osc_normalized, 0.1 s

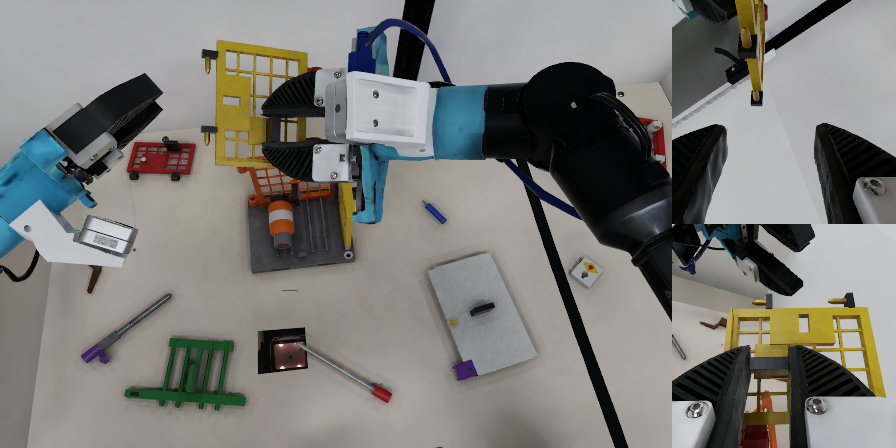R 390 0 321, 32 88 -34, 88 -14 46, 24. L 424 119 340, 65 -76 3, 42 33 -84, 54. Camera 119 -21 686, 41 -5 -91, -13 -99 0

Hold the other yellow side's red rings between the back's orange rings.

[0.000, 0.000, 0.000, 0.000, 0.000, 0.000, 1.00, -0.015, -0.018, -0.009, 0.012, -0.003, -0.023, -0.13]
